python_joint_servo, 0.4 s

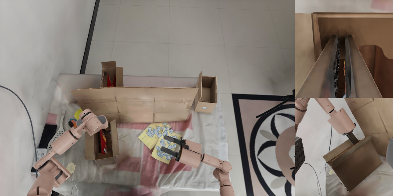R joints -93 89 90 -79 102 75 -77, 412 -42 253, 31 95 11, 84 -22 -49, 82. L joints -124 -76 138 -91 -26 98 -58, 524 343 137, 17 4 -98, 19 -98 0, 4. Camera 26 38 1398, 49 1 -87, 3 -100 0
right.servo_j([-1.631, 1.547, 1.579, -1.387, 1.775, 1.308, -1.338])
right.gripper.move(0.082)
left.servo_j([-2.158, -1.321, 2.409, -1.585, -0.447, 1.711, -1.006])
left.gripper.move(0.004)

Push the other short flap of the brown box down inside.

left.servo_j([-2.167, -1.322, 2.408, -1.583, -0.456, 1.722, -1.001])
